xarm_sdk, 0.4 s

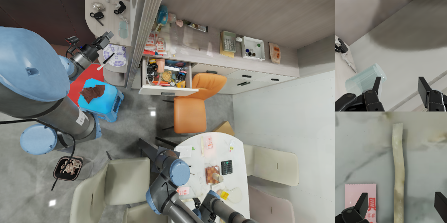R -293 -704 76, 4 -11 -99, -96 -29 -1, 87. L 557 258 376, 93 -34 12, -29 -50 82, 52. Camera 143 60 1086, 19 -30 -94, 29 -89 34
right.set_servo_cartesian([-292.5, -703.6, 76.4, -179.7, -6.9, -72.9])
right.set_gripper_position(843)
left.set_servo_cartesian([556.6, 258.3, 376.0, 81.6, -34.2, 74.9])
left.set_gripper_position(505)

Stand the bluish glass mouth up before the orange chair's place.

right.set_gripper_position(850)
left.set_servo_cartesian([580.1, 258.0, 361.2, 78.8, -53.3, 72.2])
left.set_gripper_position(603)
